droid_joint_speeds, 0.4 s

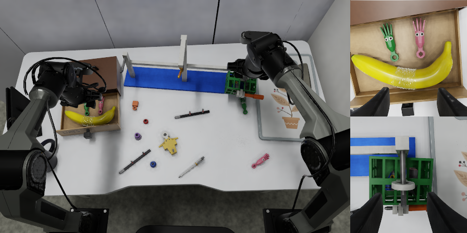R joints 17 108 -94 -13 63 28, 434 -202 181, 37 -5 -93, -12 -99 1, 45. L joints 1 100 -75 6 63 2, 358 319 137, 11 5 -99, -3 -100 -6, 50. Camera 3 -5 844, 40 4 -92, 0 -100 -4

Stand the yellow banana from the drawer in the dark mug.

[0.00, 0.00, 0.00, 0.00, 0.00, 0.00, 0.54, -0.54, 0.46, -0.10, 0.46, 0.11, 0.32, 0.50]
